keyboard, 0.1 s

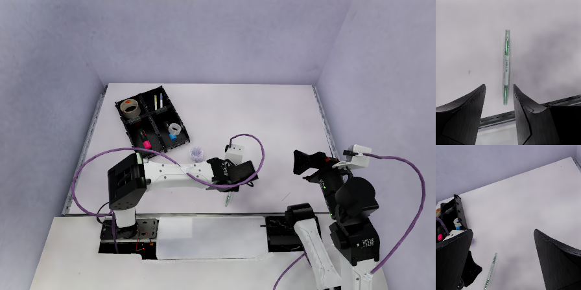R 281 605 325, -7 9 99, 93 38 3, 82. L 59 848 339, 16 82 55, 97 -3 -23, 36. Camera 942, 2 86 51, 100 -2 0

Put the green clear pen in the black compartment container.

L> d1 f7 x1
